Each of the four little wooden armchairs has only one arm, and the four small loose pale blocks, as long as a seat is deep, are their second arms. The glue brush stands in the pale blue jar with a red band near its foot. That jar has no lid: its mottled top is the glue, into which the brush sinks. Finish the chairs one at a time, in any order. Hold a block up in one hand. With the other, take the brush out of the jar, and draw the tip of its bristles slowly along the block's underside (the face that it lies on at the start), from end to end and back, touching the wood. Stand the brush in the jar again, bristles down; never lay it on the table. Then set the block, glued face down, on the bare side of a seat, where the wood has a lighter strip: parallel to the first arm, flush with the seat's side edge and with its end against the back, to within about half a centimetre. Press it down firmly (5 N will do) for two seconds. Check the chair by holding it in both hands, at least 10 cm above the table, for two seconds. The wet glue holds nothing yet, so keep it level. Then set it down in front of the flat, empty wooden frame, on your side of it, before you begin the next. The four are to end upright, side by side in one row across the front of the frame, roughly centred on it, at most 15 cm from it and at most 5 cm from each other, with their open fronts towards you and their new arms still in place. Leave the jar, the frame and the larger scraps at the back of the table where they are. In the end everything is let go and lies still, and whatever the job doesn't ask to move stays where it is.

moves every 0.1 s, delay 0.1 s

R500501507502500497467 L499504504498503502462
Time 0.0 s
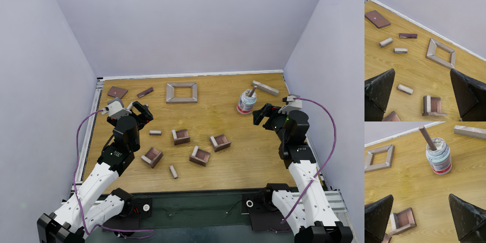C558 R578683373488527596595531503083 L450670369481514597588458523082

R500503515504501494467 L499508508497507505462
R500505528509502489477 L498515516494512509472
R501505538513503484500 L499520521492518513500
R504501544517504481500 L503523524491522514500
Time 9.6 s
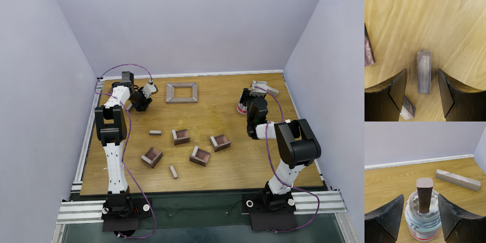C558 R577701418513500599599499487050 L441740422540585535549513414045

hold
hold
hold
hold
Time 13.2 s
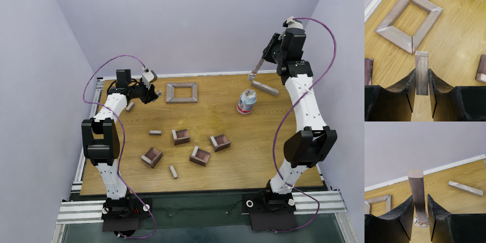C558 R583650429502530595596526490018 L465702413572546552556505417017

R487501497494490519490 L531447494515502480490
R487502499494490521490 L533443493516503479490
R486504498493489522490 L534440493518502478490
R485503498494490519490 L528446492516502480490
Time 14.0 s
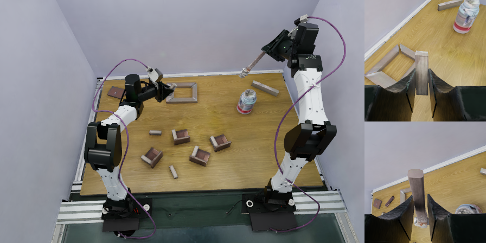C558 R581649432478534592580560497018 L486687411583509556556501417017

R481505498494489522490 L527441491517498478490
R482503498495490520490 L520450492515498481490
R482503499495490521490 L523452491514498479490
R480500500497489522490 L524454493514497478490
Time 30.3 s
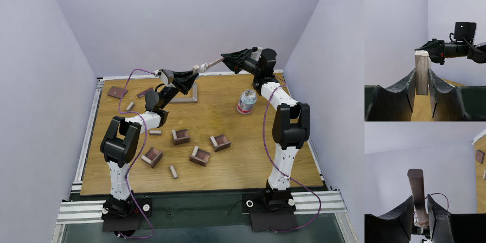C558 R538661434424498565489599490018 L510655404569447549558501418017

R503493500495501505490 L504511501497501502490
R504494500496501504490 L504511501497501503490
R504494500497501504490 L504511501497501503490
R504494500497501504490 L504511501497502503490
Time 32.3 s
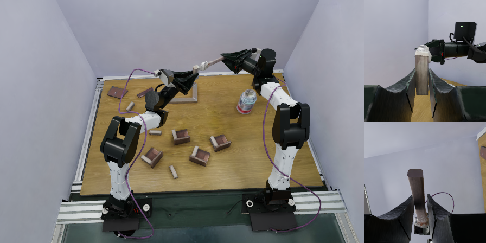C558 R538661434424498565485598485018 L510655405569447549558500418017

R504494500 L503510501497501502490
R504494501 L503509501497501502490
R504495501 L503509501497501502490
R504494500 L503509501497501502490
R504495500 L503509501497501502490
R504495501 L503509501497501502490
R504495500 L503509501497501502490
R504494500 L503508501498501502490
R504494500 L503506501
R504494500 L503505501
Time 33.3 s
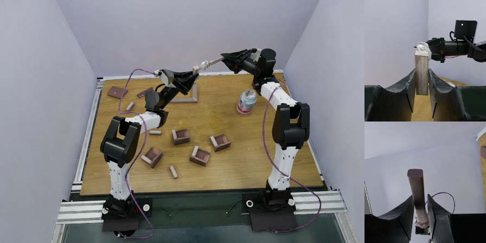C558 R538661435424498565484598485018 L510656405570448549558500418017

R504495500 L502505501
R515494507 L502506501
R526494514 L503505501
R540492516503503495490 L502509500496499502490
R551491516505505489490 L500510498494497503490
R554494514505507487490 L498506497495496502490
R554495510506509482490 L495500494493492502490
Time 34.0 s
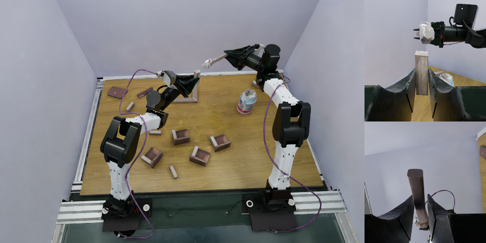C558 R543658437423498563488599488018 L512664405573457553557495418017

R549501506506509478490 L491494494492488503490
R546503503506510475490 L489498493489484504490
R547499500507510473490 L489501495487483506490
R548495497509511472490 L488508498485482507490
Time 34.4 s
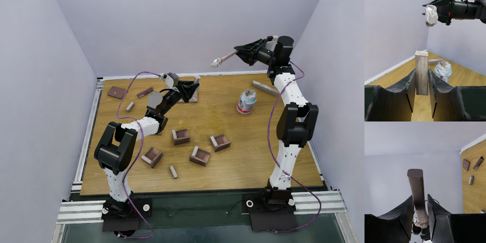C558 R553656439426506567505600496018 L512668402572470563563487423017

R548492495510512471490 L487515501483481508490
R545490493511512470490 L486519502482481509490
R543486491511513470490 L486520501482481509490
R541480488513513469490 L486519500482481509490
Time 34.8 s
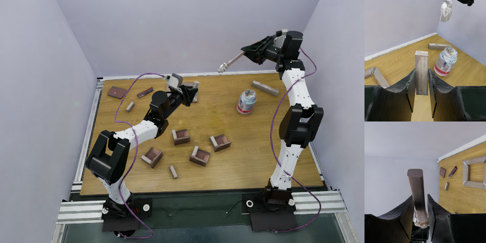C558 R562657439432517571527596503018 L510674399564491576574480436017

R540477486514513469490 L486517500483481509490
R539476484514513469490 L487513500484481508490
R538476485515513468490 L487507502485481507490
R537479485515514468490 L488500503485481505490
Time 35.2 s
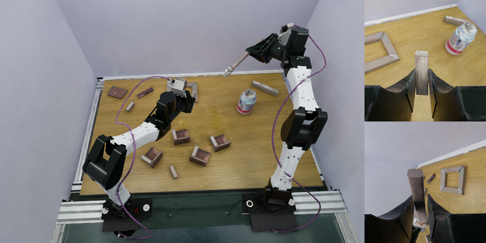C558 R567656437441525577550586511018 L508687396552518583585478452017

R536480485515514468490 L489497503486480504490
R533485485514514469490 L489498502486480504490
R529492485512513469490 L490502501485481505490
R527498486511513469490 L491508501484481506490
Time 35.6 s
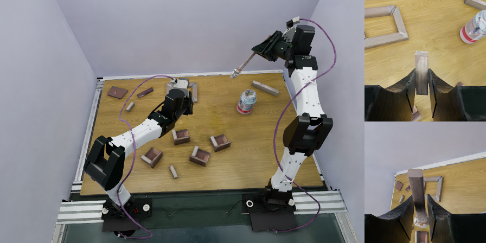C558 R572652434454527585571568517018 L505692393538538584593479468017

R523500487512513469490 L491514503483481507490
R522499488513513468490 L492521502481480507490
R523495489516513468490 L492525500481480508490
R524491491517513468490 L492524499481480508490
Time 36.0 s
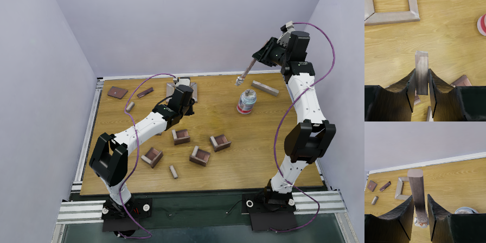C558 R573657430465532588586548517018 L503697391522558579597482486017

R524491491518514468490 L491523498482481508490
R524495492518514468490 L491524498482481508490
R523500492518514468490 L491525497482481509490
R524502495516513475490 L491527497484482509490
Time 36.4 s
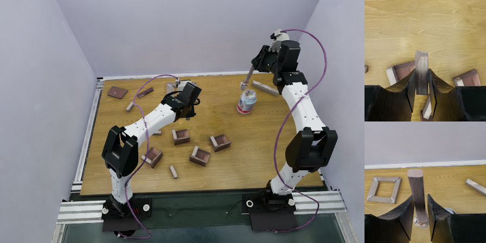C558 R573661427476529592595525517018 L502704389508573567599489501017

R525500498514511482490 L492527497487484508490
R526495501512510488490 L492525497490486507490
R524491500511509492490 L494517501495489505490
R522485499510508494490 L498511506500492502490
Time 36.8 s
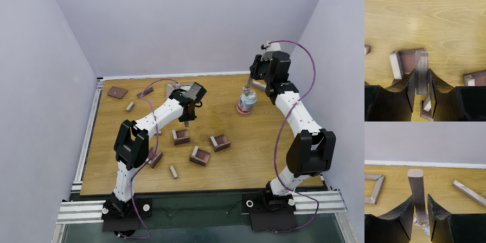C558 R573669426484526595599506515018 L499715385492586550599501515017

R521482498509508495490 L500508509503494500490
R520480497508507496490 L502507512505495499490
R519480496507507497490 L502509511505496500490
R519483495506507497490 L502511511506496500490
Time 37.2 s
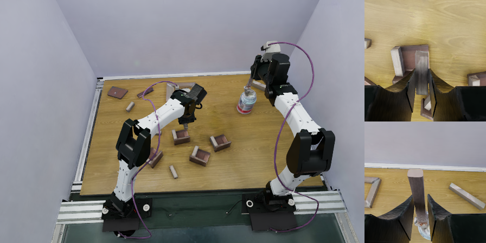C558 R574669426485523596599504514018 L498717383489588546598503518017

R519484495505507497490 L503510513506496499490
R519485495505507497490 L504510514507496498490
R519485496505507497490 L505505516508496498490
R519485495505507497490 L506502516508497498490
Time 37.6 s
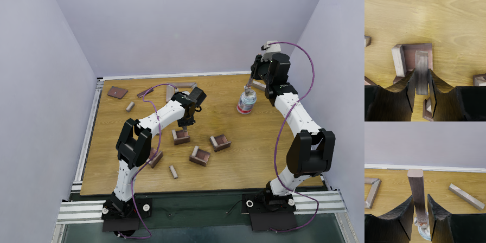C558 R574669426486523596599504514018 L497721382487589544598505519017

R519485495505507497490 L506498517508497498490
R519485495505506497490 L506497517508497498490
R518485495505506497490 L506498517508497498490
R518485495505506497490 L506498516508497498490
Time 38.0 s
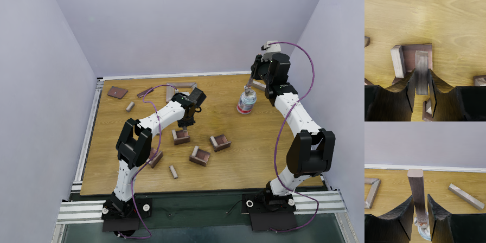C558 R574669426486523596599504514018 L497722382488589544598504519017

R518485495505506497490 L506498516508497498490
R518485495505506497490 L505498516507497498490
R518485495505506497490 L505498515507497499490
R518485495505506497490 L505498515507497499490
